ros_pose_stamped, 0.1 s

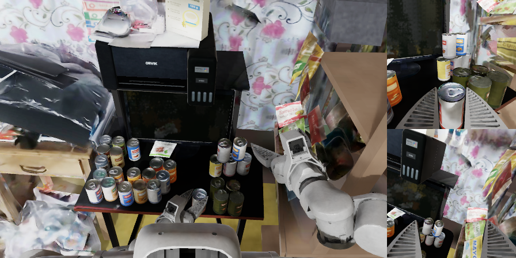R 434 -237 436, 93 5 -36, 16 -94 29, 119. L 500 -36 79, 81 -49 -32, -52 -86 0, 51. Camera -180 -1 1040, 73 -1 -68, 0 -100 2
right_pose: {position: {x: 0.4336, y: -0.2372, z: 0.4359}, orientation: {x: 0.810, y: 0.152, z: 0.561, w: 0.075}}
right_gripper: {position: 0.1189}
left_pose: {position: {x: 0.5001, y: -0.0364, z: 0.0792}, orientation: {x: 0.782, y: -0.217, z: 0.563, w: 0.158}}
left_gripper: {position: 0.0508}

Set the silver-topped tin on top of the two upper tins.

left_pose: {position: {x: 0.5179, y: -0.0412, z: 0.1209}, orientation: {x: 0.781, y: -0.215, z: 0.565, w: 0.158}}
left_gripper: {position: 0.0445}
